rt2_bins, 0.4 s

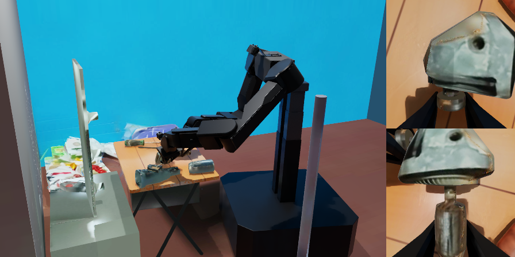R 441 -15 27, 46 24 -86, 45 -89 -1, 37. L 510 84 35, 10 -45 -89, -88 -45 13, 34. Camera 591 1778 817, -11 -93 -34, -99 12 0

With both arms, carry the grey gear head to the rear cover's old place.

0 128 128 128 128 128 128 255 128 128 129 128 128 128 255
